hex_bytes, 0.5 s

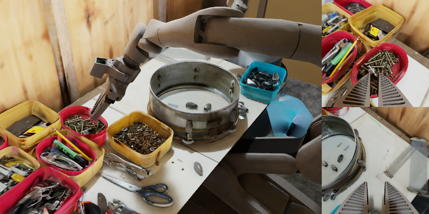R 241 665 1346, -39 92 -7, -15 0 99, 41. L -224 768 950, -54 84 -3, -9 -1 100, 17. Camera 881, 0 61 79, 100 0 0

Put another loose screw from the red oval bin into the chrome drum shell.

800800800800800800A6D8067FB84380B8067F2D89
